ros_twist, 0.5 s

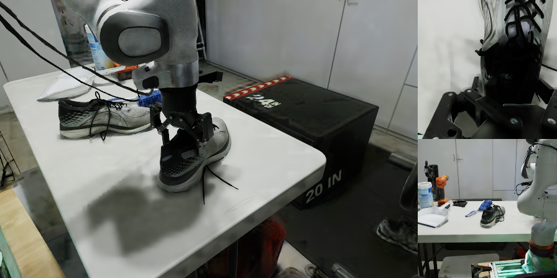R 469 -152 64, -1 0 -100, 34 -94 -1, 88. Camera 136 -601 449, 57 61 -54, 72 -69 -3

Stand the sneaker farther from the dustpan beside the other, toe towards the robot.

twist: {linear: {x: 0.000, y: 0.000, z: 0.000}, angular: {x: 0.00, y: 0.00, z: 0.00}}
gripper: {position: 0.089}
